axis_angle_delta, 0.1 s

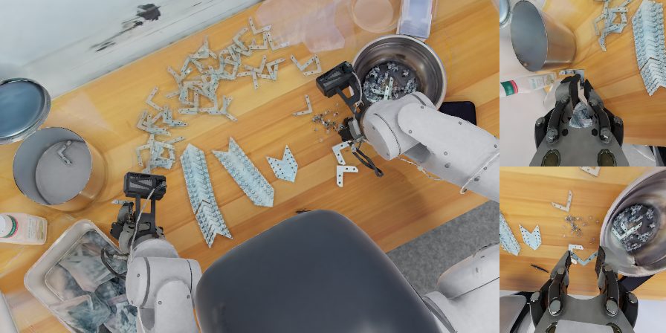R 336 -296 92, 30 3 -95, 10 -99 0, 46. L 354 169 131, 59 12 -80, -43 -79 -44, 6. Camera 172 14 1285, 14 -7 -99, -44 -90 0

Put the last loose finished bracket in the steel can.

right position: 0.6 -2.6 0.5; rotation: -0.70 0.49 -0.52 0.8; gripper: 3.6
left position: 2.9 1.6 0.3; rotation: 0.68 -0.58 -0.45 3.8; gripper: 0.0
